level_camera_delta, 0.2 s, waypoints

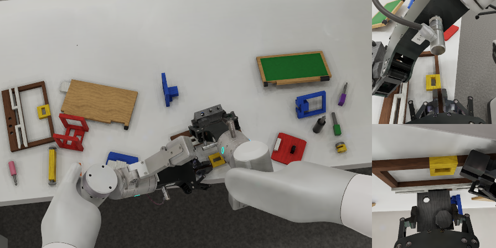R 51 1008 429, -24 72 65, -94 0 -35, 58. L 39 1047 340, 81 50 32, 36 1 -93, 7. Camera 1060, 0 92 39, 100 0 0

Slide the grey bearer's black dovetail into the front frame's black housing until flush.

R502500495500500500459 L500500500500500500493
